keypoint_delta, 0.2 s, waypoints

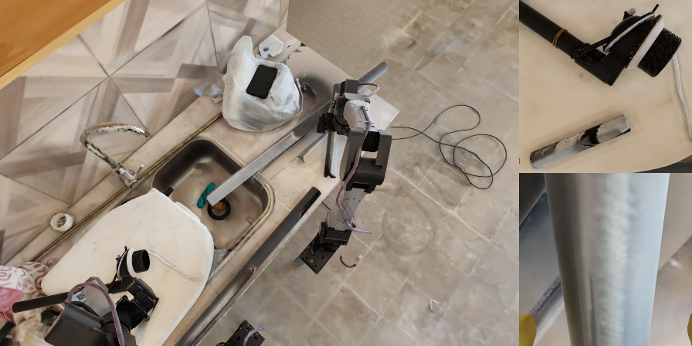R 274 1015 532, 2 99 15, 99 1 -14, 81. L -308 748 -39, -34 88 32, 70 1 72, 94. Camera 1071, 0 94 34, 100 0 0

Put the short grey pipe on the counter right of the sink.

R500509493503501489494501492 L500500500
